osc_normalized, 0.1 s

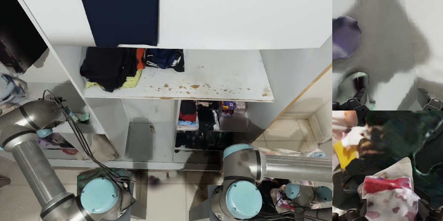R 71 -760 -494, 0 1 -100, 30 95 1, 88. L 623 764 -339, 65 -19 -74, 70 -22 68, 88. Camera -87 20 842, 51 1 -86, 3 -100 0

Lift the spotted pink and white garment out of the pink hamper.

[0.000, -0.001, -0.011, 0.000, 0.000, 0.000, -1.00, 0.000, 0.000, 0.000, 0.000, 0.000, 0.000, -1.00]
